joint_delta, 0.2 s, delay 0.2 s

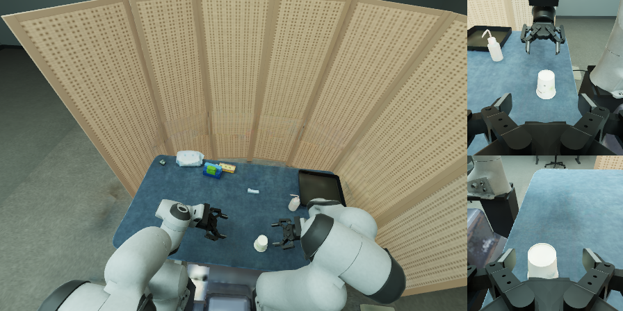R joints -2 -4 -33 -161 46 107 155, 266 -235 144, 0 87 -50, 100 1 2, 85. L joints 2 -35 -17 -175 -86 113 91, 254 11 222, 2 -86 -50, -100 -2 0, 85. Camera -104 -22 1148, 66 2 -75, 7 -100 3

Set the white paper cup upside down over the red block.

R492464498485471497529499 L499500500500500500500499
